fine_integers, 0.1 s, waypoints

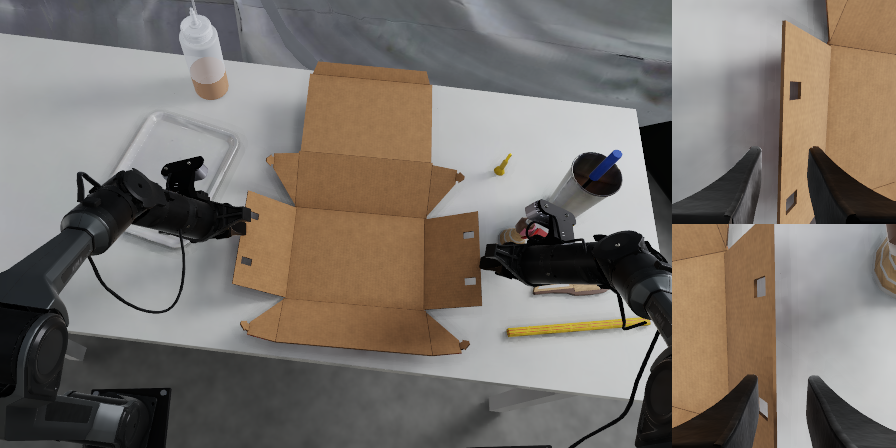R 322 -241 77, 22 46 -86, 3 -88 -47, 27. L 315 196 79, 26 -46 -85, 6 -87 49, 27. Camera -2 14 851, 42 2 -91, 14 -99 5
32152,-24148,7651,-26367,293,-3067,2677,31484,19571,7948,26209,1695,3296,2717

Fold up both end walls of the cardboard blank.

32122,-23578,8074,-26179,65,-3064,2662,31659,19471,7987,26228,1611,3392,2707
